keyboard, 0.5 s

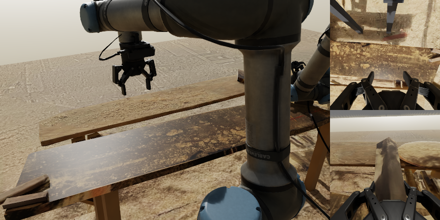R 593 635 1399, -38 66 65, 86 0 50, 81. L -98 414 898, 7 99 -12, -87 0 -49, 88. Camera 654, 0 47 88, 100 0 0

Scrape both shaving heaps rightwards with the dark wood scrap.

R> a24 f2 s12 x41
